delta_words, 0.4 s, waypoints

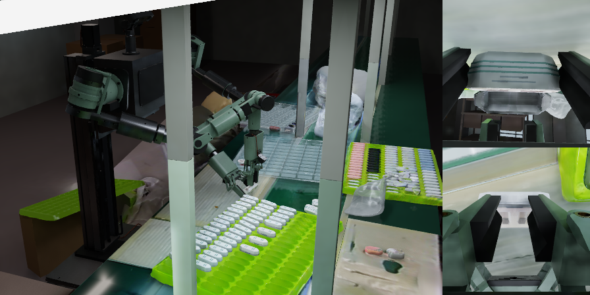R 124 779 1755, 0 100 -1, -56 -1 -83, 21. L 105 834 1768, 67 60 -45, 56 0 83, 62. Camera 846, 0 34 94, 100 0 0

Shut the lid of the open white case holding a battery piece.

R right 15 down 12 near 10 tipaway 1 open 3 L down 3 away 1 tipaway 1 close 4
